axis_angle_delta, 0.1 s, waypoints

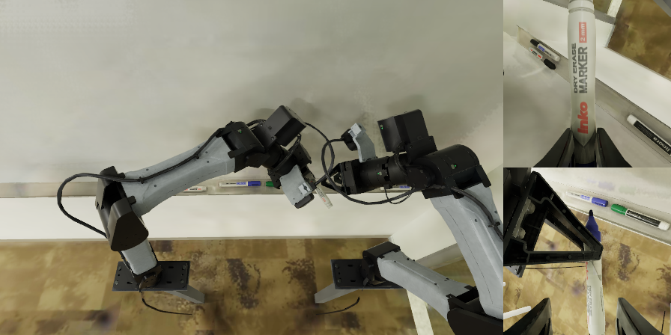R 159 -165 273, 26 60 -75, 40 -78 -49, 44. L 189 -121 226, 0 -67 -74, -34 70 -63, 16. Camera -131 7 844, 49 2 -87, -1 -100 -2

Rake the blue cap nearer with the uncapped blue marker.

right position: 0.2 0.5 -1.5; rotation: -0.78 0.00 -0.63 0.6; gripper: 4.4
left position: -0.5 -0.5 0.9; rotation: -0.82 0.04 -0.57 2.3; gripper: 0.0
